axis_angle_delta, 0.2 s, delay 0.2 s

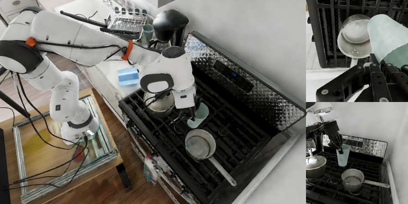R 458 -362 287, 21 -30 -93, 96 26 13, 5. Camera 132 -601 976, 26 48 -84, 88 -47 0

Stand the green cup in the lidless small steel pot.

position: -0.3 -6.0 -0.9; rotation: 0.20 0.14 -0.97 3.2; gripper: 0.0
